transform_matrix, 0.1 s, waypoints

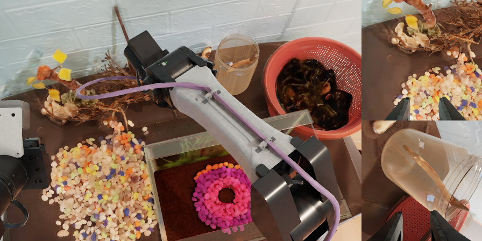R 483 -136 139, 42 -58 -70, 60 -41 69, 21. L 371 204 236, 68 -12 -72, -17 -99 0, 22. Camera 150 0 754, 37 -8 -92, -22 -98 0
right matrix: 0.683 0.599 0.418 0.483 0.709 -0.408 -0.575 -0.136 -0.174 0.689 -0.703 0.139; gripper: 0.021
left matrix: 0.711 -0.169 0.683 0.371 -0.122 -0.986 -0.116 0.204 0.692 0.000 -0.721 0.236; gripper: 0.022

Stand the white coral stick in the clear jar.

right matrix: 0.807 0.326 0.492 0.506 0.562 -0.681 -0.471 -0.120 0.181 0.656 -0.733 0.104; gripper: 0.020
left matrix: 0.713 -0.167 0.681 0.371 -0.122 -0.986 -0.114 0.204 0.691 -0.001 -0.723 0.235
